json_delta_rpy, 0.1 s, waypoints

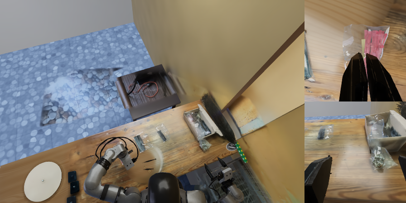R 169 -282 128, 89 38 -25, 38 -92 -5, 80. L 218 216 53, -1 0 -100, -56 83 0, 5. Camera 56 47 1041, 48 0 -88, -1 -100 0

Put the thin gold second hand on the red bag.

{"right": {"position": {"x": 0.0, "y": 0.1, "z": 0.1}}, "left": {"position": {"x": 2.0, "y": 18.7, "z": -11.8}, "rotation": {"roll": 0.7, "pitch": 0.4, "yaw": -0.5}, "grip": 0.01}}
